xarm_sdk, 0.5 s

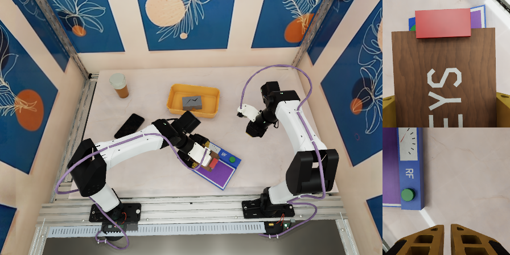R 273 -247 159, 9 28 -95, 80 -59 -10, 6. L 188 -40 132, -4 -54 -84, -76 56 -32, 76. Camera -172 -12 961, 51 0 -86, -2 -100 -2
right.set_servo_cartesian([273.3, -247.0, 159.3, -173.9, -16.2, 52.2])
right.set_gripper_position(57)
left.set_servo_cartesian([188.2, -40.5, 132.2, -159.3, -25.7, -135.6])
left.set_gripper_position(691)

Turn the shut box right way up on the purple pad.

right.set_servo_cartesian([250.3, -252.2, 143.4, -168.1, -9.7, 52.1])
right.set_gripper_position(0)
left.set_servo_cartesian([177.8, -89.1, 83.9, -180.6, -24.1, -124.9])
left.set_gripper_position(592)
